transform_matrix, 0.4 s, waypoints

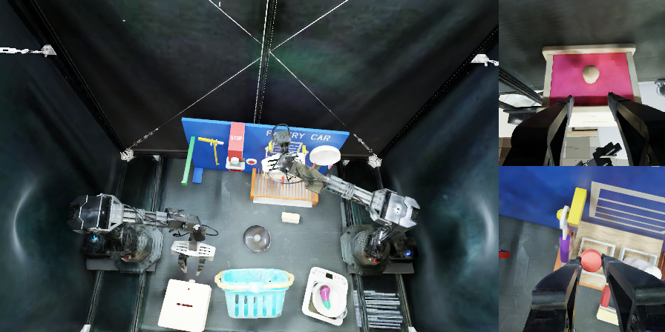R 280 -76 273, 57 15 -81, 21 -98 -3, 19. L -105 228 107, -57 8 -82, -13 -99 -1, 35. Camera -231 66 1244, 45 -4 -89, 1 -100 5
right matrix: 0.793 0.213 0.571 0.280 0.156 -0.977 0.148 -0.076 0.589 -0.028 -0.808 0.273; gripper: 0.019
left matrix: 0.812 -0.133 -0.568 -0.105 -0.104 -0.991 0.085 0.228 -0.574 -0.010 -0.819 0.107; gripper: 0.035

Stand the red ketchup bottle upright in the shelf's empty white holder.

right matrix: 0.801 0.197 0.565 0.282 0.133 -0.979 0.152 -0.083 0.584 -0.046 -0.811 0.262; gripper: 0.000
left matrix: 0.811 -0.134 -0.569 -0.106 -0.104 -0.991 0.085 0.227 -0.575 -0.010 -0.818 0.107; gripper: 0.037
